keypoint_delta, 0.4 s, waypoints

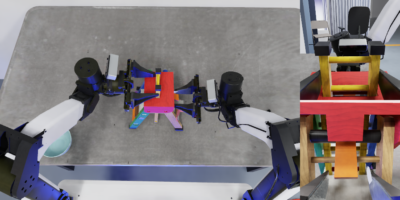R 77 680 312, -99 10 4, 4 2 100, 44. L 13 580 310, 100 0 -2, -2 0 -100, 61. Camera 839, 0 91 41, 100 0 0

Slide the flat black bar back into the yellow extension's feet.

R509496501503500488498497497 L500500502500500539499499458
